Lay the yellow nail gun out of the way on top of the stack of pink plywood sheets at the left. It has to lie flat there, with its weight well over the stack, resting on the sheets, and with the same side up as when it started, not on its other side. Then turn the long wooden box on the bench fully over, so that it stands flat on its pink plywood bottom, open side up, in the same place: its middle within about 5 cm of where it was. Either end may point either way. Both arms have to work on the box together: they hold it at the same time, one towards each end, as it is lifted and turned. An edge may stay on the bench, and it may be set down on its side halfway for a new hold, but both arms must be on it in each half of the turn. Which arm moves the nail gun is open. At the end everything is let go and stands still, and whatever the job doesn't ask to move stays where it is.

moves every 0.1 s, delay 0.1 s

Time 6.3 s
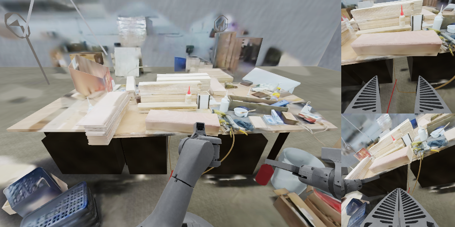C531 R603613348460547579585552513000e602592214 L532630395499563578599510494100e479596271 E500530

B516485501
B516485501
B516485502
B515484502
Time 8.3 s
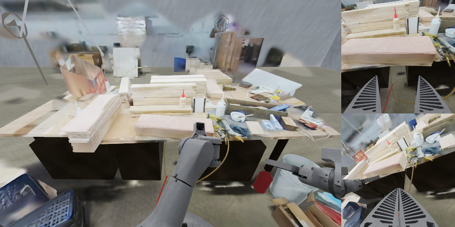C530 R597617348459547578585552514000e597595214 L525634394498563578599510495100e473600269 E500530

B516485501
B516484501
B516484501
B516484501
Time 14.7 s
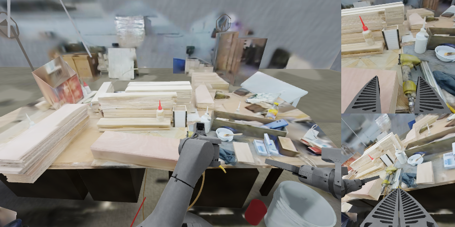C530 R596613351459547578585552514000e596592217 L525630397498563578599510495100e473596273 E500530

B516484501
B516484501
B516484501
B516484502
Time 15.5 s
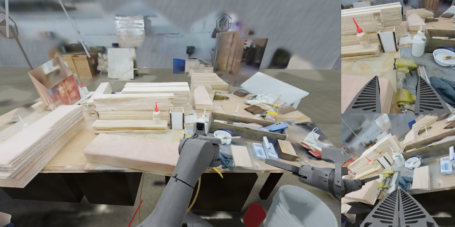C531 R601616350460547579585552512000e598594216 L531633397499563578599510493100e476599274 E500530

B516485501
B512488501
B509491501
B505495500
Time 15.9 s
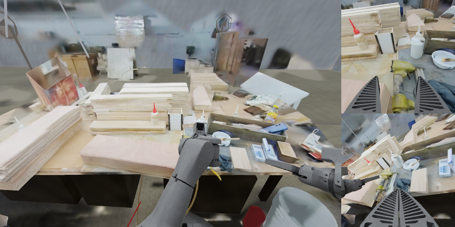C530 R600610352459547578585552514000e600588217 L529627398498563578599510495100e476593273 E500530

hold
hold
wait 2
L500504503498500502489
L500507506497499503489
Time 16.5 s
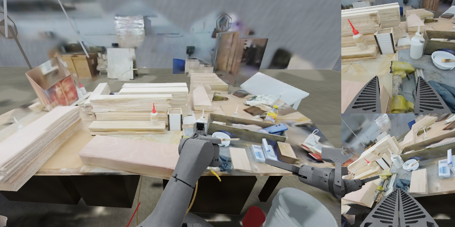C530 R600610351459547578585552514000e599588217 L529627397498563577599510495094e477591275 E500530

L500514514493498504477
L500519519490497506484
L502519521490497506478
L498517524491497506487
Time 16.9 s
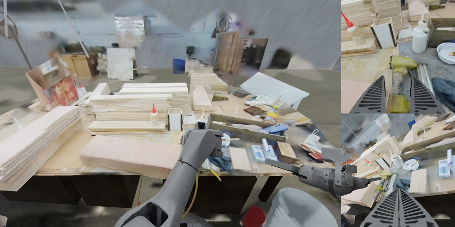C530 R600610351459547578585552514000e599588217 L529636402490573568599517496063e479584286 E500530

L496516520494497505489
L495513516498498503500
L497508508
L499509504
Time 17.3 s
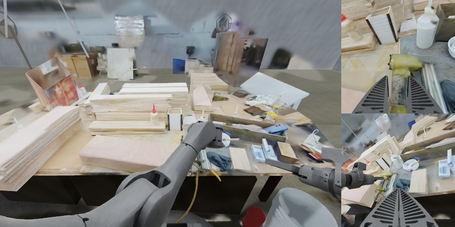C530 R600610351459547578585552514000e599588217 L527642408485576564598521498052e478575298 E500530

L498512503
L496512502
L496509503
L496508503
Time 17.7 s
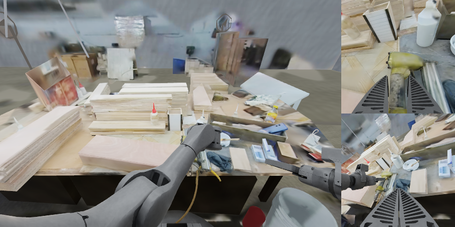C530 R600610351459547578585552514000e599588217 L527647409486576563598520498052e478575299 E500530

L496506502
L497505502
L497505502
L497505502
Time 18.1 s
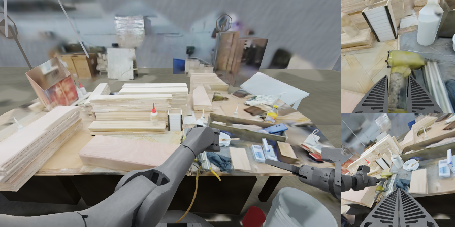C530 R600610351459547578585552514000e599588217 L527649409486576563598520498052e477575299 E500530

L497505502
L498504502
L498501502
L498499502
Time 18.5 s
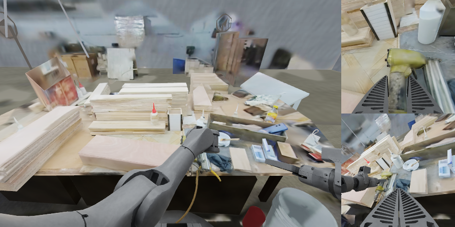C530 R600610351459547578585552514000e599588217 L526651409486576563598520498052e477575299 E500530

L498499501
hold
hold
hold
hold
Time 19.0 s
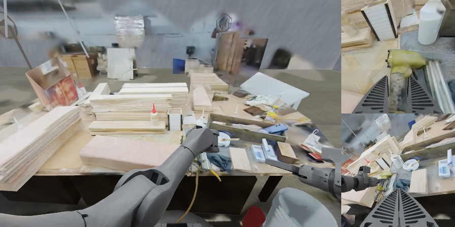C530 R600610351459547578585552514000e599588217 L526650410486576564598520498052e477575299 E500530

L499501500499500501494
L499500500499500500494
L500499500500500500492
L500499500500500500495
L499501499500500500460
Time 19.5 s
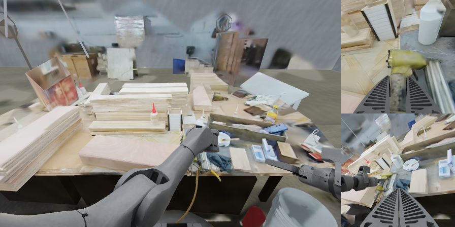C530 R600610351459547578585552514000e599588217 L526650410485576563598521498041e477575299 E500530

L500501500500500500460
L501501499500500500466
L501501499500500500466
L501501499499500500466
L501496499
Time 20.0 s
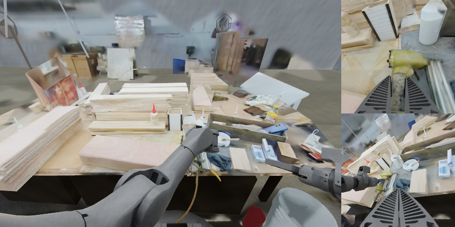C530 R600610351459547578585552514000e599588217 L525650410485576564598521498035e477575299 E500530

L501492500
L501478500501501499490
L501464502502501498490
L499451504505503497490
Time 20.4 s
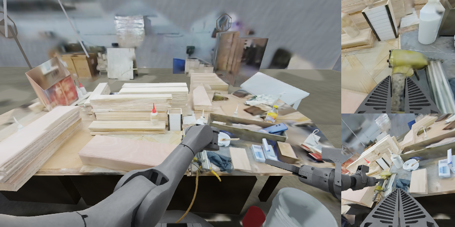C530 R600610351459547578585552514000e599588217 L525642409487576564598520496035e476577297 E500530

L498445504506504496490
L492442505508506495490
L485442506509507495490
L473447508509507495490
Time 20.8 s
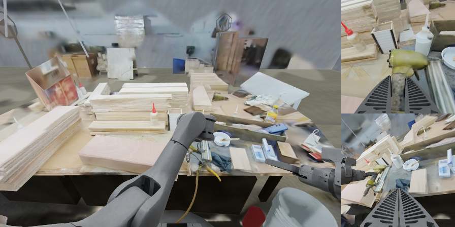C530 R600610351459547578585552514000e599588217 L522621410498570571598514488035e469583294 E500530

L466452510509507495490e468515492
L461465510507505497490e466510497
L462476508505503499490
L465482508503502499490
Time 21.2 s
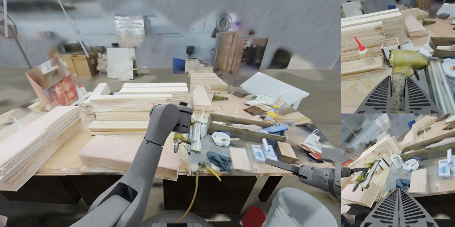C530 R600610351459547578585552514000e599588217 L511611412507566575598511482035e457586293 E500530

L460482511
L457485512503499501490
L459487511
L473489508
